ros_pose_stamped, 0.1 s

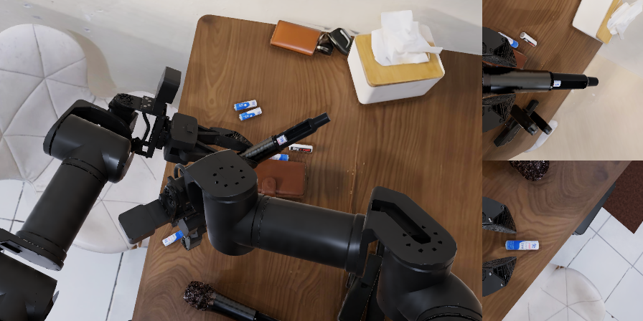R 347 104 26, -15 21 -97, 81 58 0, 33. L 486 -25 113, -7 -95 -31, -85 -10 51, 38. Camera 177 -31 1041, 31 3 -95, 8 -100 0
right_pose: {position: {x: 0.3465, y: 0.1037, z: 0.0264}, orientation: {x: -0.454, y: -0.881, z: -0.062, w: 0.116}}
right_gripper: {position: 0.0330}
left_pose: {position: {x: 0.4862, y: -0.0249, z: 0.1129}, orientation: {x: 0.694, y: -0.414, z: 0.264, w: 0.526}}
left_gripper: {position: 0.0377}

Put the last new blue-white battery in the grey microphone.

right_pose: {position: {x: 0.3451, y: 0.1051, z: 0.0151}, orientation: {x: -0.455, y: -0.881, z: -0.061, w: 0.116}}
right_gripper: {position: 0.0339}
left_pose: {position: {x: 0.4864, y: -0.0248, z: 0.1131}, orientation: {x: 0.695, y: -0.415, z: 0.263, w: 0.526}}
left_gripper: {position: 0.0000}
